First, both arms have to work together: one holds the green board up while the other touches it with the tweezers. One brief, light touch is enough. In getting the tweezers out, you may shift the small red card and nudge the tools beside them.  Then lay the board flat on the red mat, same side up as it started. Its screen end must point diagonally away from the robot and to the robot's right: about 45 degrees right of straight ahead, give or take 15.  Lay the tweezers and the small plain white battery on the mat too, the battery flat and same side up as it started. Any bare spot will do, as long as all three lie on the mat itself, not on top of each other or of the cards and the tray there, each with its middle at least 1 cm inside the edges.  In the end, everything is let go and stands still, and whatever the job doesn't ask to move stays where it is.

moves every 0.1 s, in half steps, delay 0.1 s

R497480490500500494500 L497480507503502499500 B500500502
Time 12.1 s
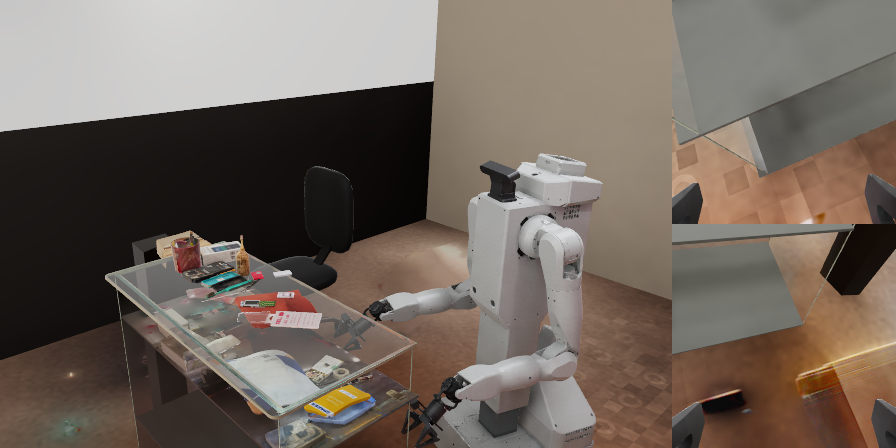C520 R503828782423561482464481591089e647797827 L560833643432564463465515592089e697797706 E500520

R502466479501500487500 L496460516506504496500
R494446472500500489500 L493442517505504498500
R491438468497500490500 L489438517505504498500
R495446468498500488500 L490444520506504496500
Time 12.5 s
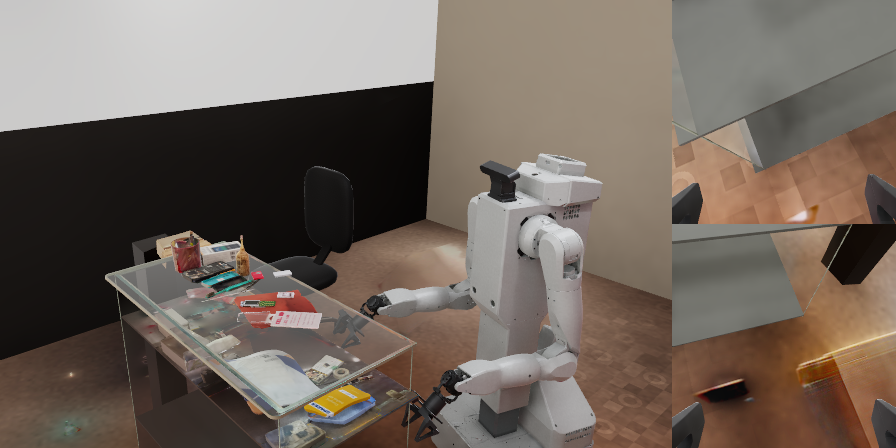C520 R503823782427566484464482592089e644797826 L560828645433566467467514593089e696797705 E500520

R498452467497498492500 L492446520506504496500
R501472475499498491500 L494464510
R503466477501500487500e380426683 L497460512504504500500
R503454477502502484500e350402710 L497448518506504496500e500476485
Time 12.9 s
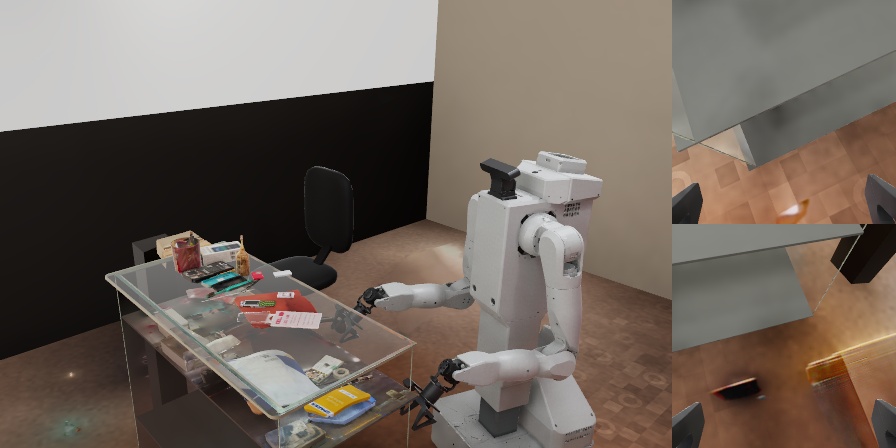C520 R501813775430570482463486592089e637794824 L558818648434569471470511595089e695794702 E500520

R500438485505500481500e335380706 L495442519506504496500
R496426490510502476500e318364695 L493440517504504495500
R496422490510502474500e306362675 L499434508505506493500e535414281
R499430491512502470500e306366653 L500428504504504491500e522414276
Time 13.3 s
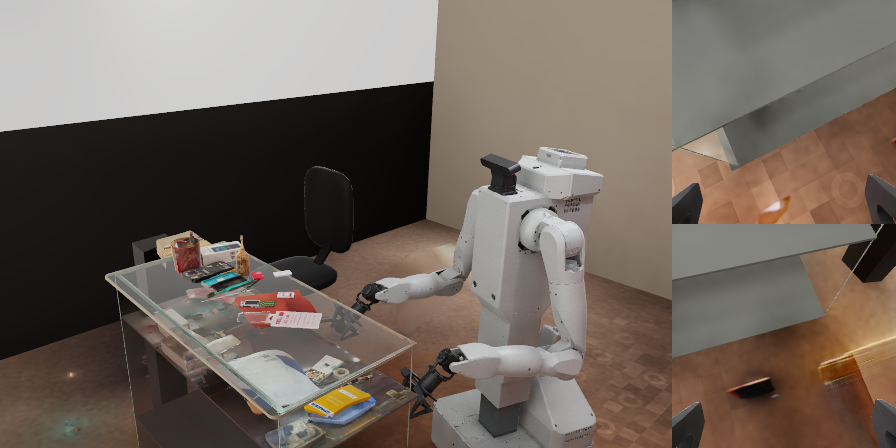C520 R500806770433571480462490592089e626785838 L556811654433570477473505596089e697788692 E500520

R506436490514502465500e313366630 L499422513506506490500e508410284
R504430495514502465500e320366607 L502416522507508488500e497404295
R498418499515504467500e329366585 L503410519508508486500e490398307
R492410499514504469500e352362558 L505406515508508486500e485388337
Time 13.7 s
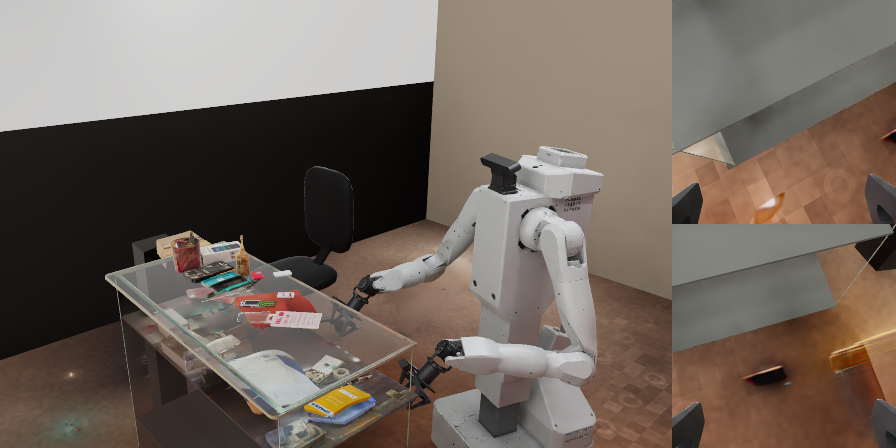C520 R500799764441578480460494592089e608774850 L555803656434572481475503597089e698780671 E500520

R493408495512504470500e372352542 L506402513505508487500e485380369
R491412494511504472500e309238586 L503400510504506491500e482396398
R490434498508504480500e334268576 L501426498e488424427
R490442504510506476500e332262567 L496438494
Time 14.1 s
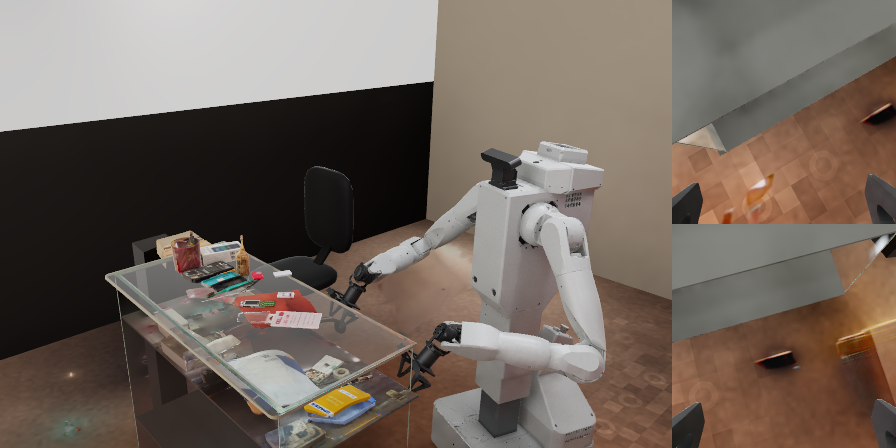C520 R500788759448583480459496591089e593758856 L556791660438577487479499598089e695767653 E500520

R488440508511508472500e332250554 L499450504
R484428513512510470500e334238544 L501452520e484478470
R481416514512512468500e339226533 L495440519e482468458
R480400518512514464500e342214524 L494428500
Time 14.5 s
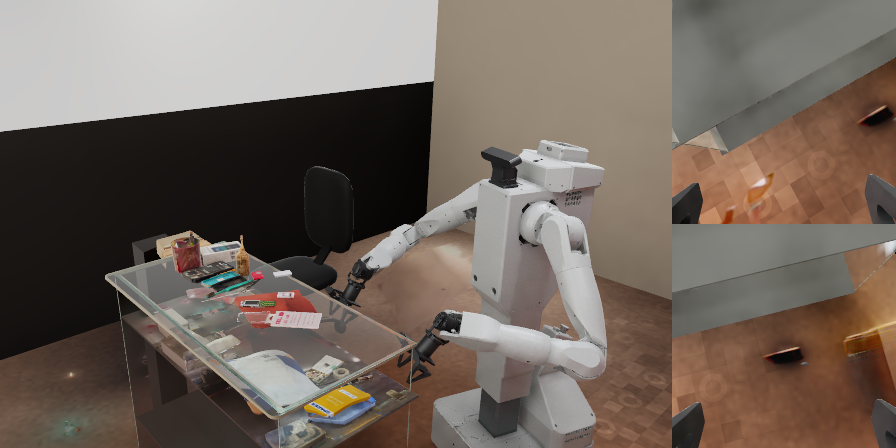C520 R501783753453586478455498589089e579743858 L555781662438578488480499598089e693760647 E500520

R472382521512516464500e348200515 L493424491494498504500
R470372527513518467500e360196511 L497436507e481466462
R470362531513518468500e372198509 L500442517e480460458
R469352535513520473500e385202508 L497436501
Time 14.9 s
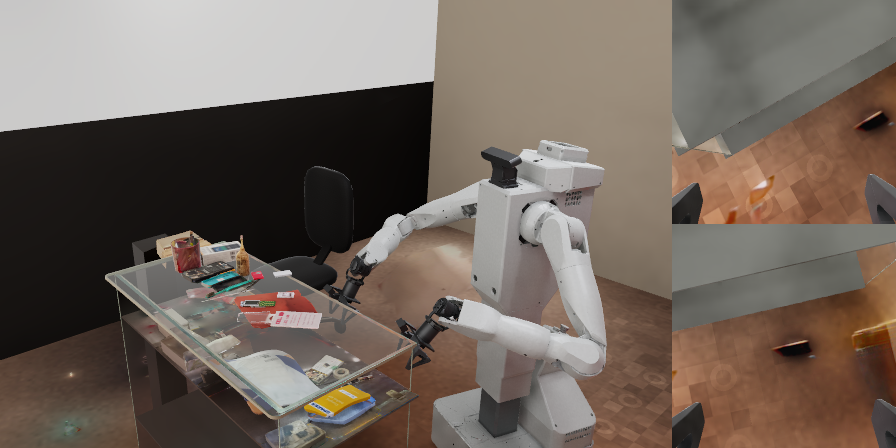C520 R501778748458588478453500588089e570731858 L555769662438577487479500598089e689755641 E500520

R467360541512520475500e401226510 L493450491
R466372549513520479500e416248512 L497478503e493462463
R466362549512520481500e428260514 L502478512e492452456
R465352546511520483500e439266512 L504452500
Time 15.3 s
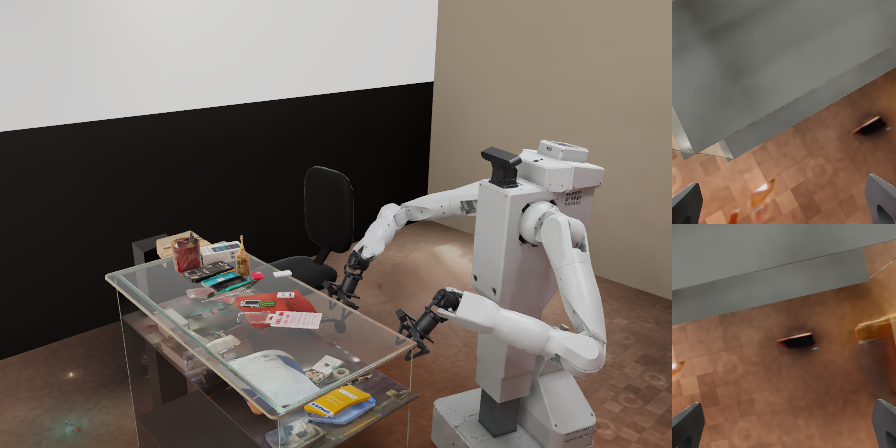C520 R501773746462590478452501588089e564721857 L553762662437576485478501598089e686750637 E500520

R466366547510520487500e452292513 L493442484496498505500
R466360542509518488500e461302512 L497446503e491426468
R468362537506518490500e470318510 L500450511e491408462
R472366532506516491500e478334506 L501432503
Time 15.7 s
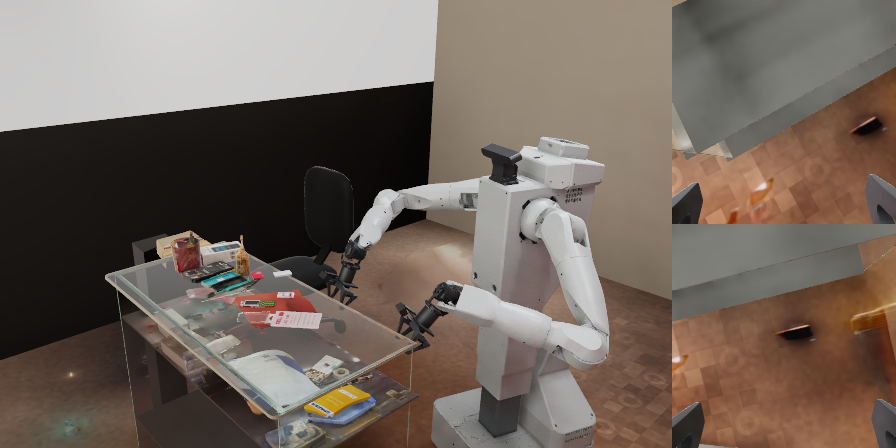C520 R500761747465592482455501589089e558702857 L554757664438577488480499598089e685739631 E500520

R475374520504512495500e483358504 L491406490494498504500
R479386511503510497500e489382500 L496420505e486402475
R485404500503506499500 L499432513e488394470
R495426496500500500500 L500426504
